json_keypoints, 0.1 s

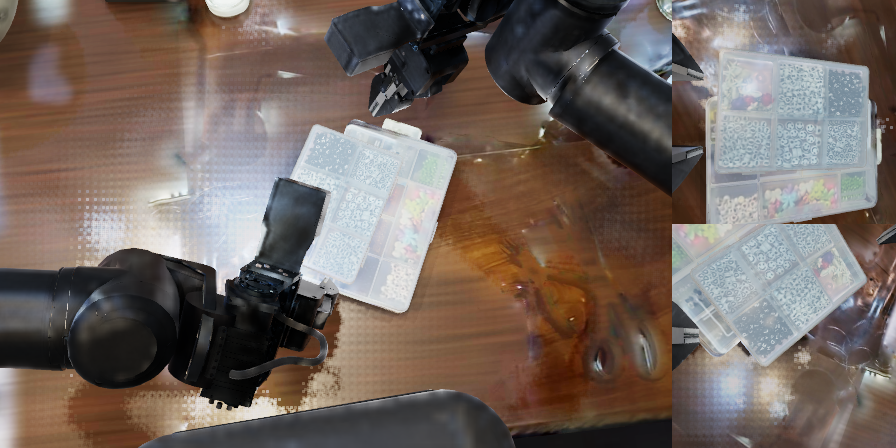R 482 -109 90, -15 38 -91, 93 37 0, 0. L 292 17 87, 36 -19 -91, -48 -88 0, 49. Camera 145 -23 867, 26 -1 -97, -14 -99 -2
{"right": {"points": [500.1, -153.9, 200.1, 473.1, -112.2, 90.4, 491.7, -104.8, 90.5]}, "left": {"points": [248.7, 40.2, 196.2, 275.8, -13.5, 86.8, 308.7, 47.2, 86.9]}}

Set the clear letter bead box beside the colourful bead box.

{"right": {"points": [496.3, -152.3, 197.0, 469.1, -110.6, 87.4, 488.0, -103.1, 87.4]}, "left": {"points": [249.9, 41.1, 193.5, 277.0, -12.4, 84.1, 309.7, 47.7, 84.2]}}
